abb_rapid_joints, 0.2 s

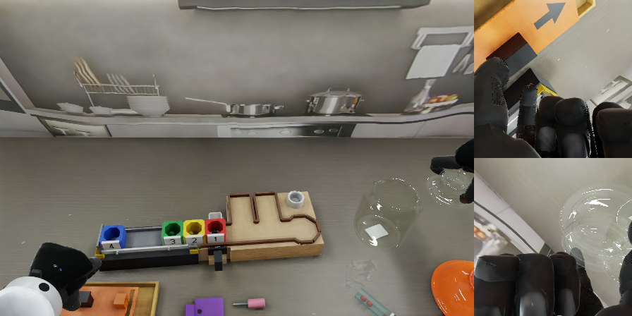R joints -53 -28 52 -68 -64 -34 3, 554 -453 181, 1 0 -100, -98 -19 -1, 56, tips -33 -117 180, -34 -193 180, -13 -137 112, 2 -131 102, 13 -132 90. L joints 92 -22 -47 -123 74 36 -33, 364 269 88, 6 -1 -100, 100 6 6, 32, tips -2 130 184, -4 177 182, 2 139 117, 13 138 107, 27 128 86. Camera 73 -8 682, 73 0 -68, 1 -100 1
T_ROB_R: MoveAbsJ [-53.2,-28.0,52.5,-68.1,-64.5,-33.9,3.1], vmax, fine, tool0;
T_ROB_R: g_MoveTo 56.1;
T_ROB_R: Set_thumb [-33.4,-117.3,179.8];
T_ROB_R: Set_index [-34.3,-192.7,180.1];
T_ROB_R: Set_middle [-13.0,-136.6,112.2];
T_ROB_R: Set_ring [1.5,-130.9,102.4];
T_ROB_R: Set_little [12.8,-132.0,90.2];
T_ROB_L: MoveAbsJ [92.3,-21.9,-46.5,-123.5,73.8,36.5,-32.6], vmax, fine, tool0;
T_ROB_L: g_MoveTo 32.1;
T_ROB_L: Set_thumb [-2.3,130.1,183.6];
T_ROB_L: Set_index [-3.7,176.8,182.0];
T_ROB_L: Set_middle [2.1,139.2,117.0];
T_ROB_L: Set_ring [13.1,138.1,106.6];
T_ROB_L: Set_little [26.7,128.3,86.4];

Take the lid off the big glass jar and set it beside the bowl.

T_ROB_R: MoveAbsJ [-53.4,-30.5,50.8,-61.7,-68.9,-33.4,-3.3], vmax, fine, tool0;
T_ROB_R: g_MoveTo 11.4;
T_ROB_R: Set_thumb [-33.5,-117.5,179.8];
T_ROB_R: Set_index [-34.5,-192.9,180.1];
T_ROB_L: g_MoveTo 34.2;
T_ROB_L: Set_thumb [-1.9,130.2,183.5];
T_ROB_L: Set_index [-3.3,176.0,181.7];
